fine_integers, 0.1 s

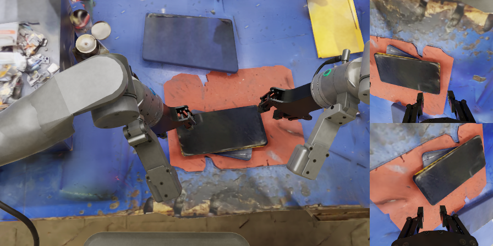R 398 -189 56, 7 41 -91, 23 88 42, 28. L 361 -17 68, 6 -32 -94, -23 91 -33, 42. Camera 143 -7 875, 27 -3 -96, -1 -100 3
39838,-18898,5569,3758,30237,6655,2792,36137,-1748,6772,-3784,30576,-5215,4216

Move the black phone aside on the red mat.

39850,-18650,5183,3321,30276,6515,2824,36098,-2067,5985,-3370,30570,-4944,4201
